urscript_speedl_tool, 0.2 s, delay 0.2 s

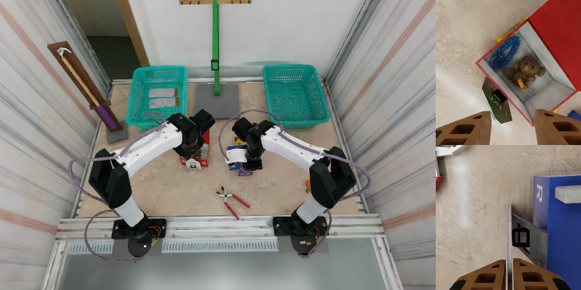R 108 863 390, -10 99 -3, -8 3 100, 3. L -119 815 437, -10 96 25, 69 -11 71, 31. Camera 950, -1 87 49, 100 1 0

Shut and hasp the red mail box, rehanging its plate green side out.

speedl(in_tool([-0.001, -0.003, -0.001, 0.00, 0.00, 0.00]), a=5) # right
rq_move(255) # right
speedl(in_tool([-0.023, 0.013, 0.034, 0.25, -0.09, -0.61]), a=5) # left
rq_move(173) # left
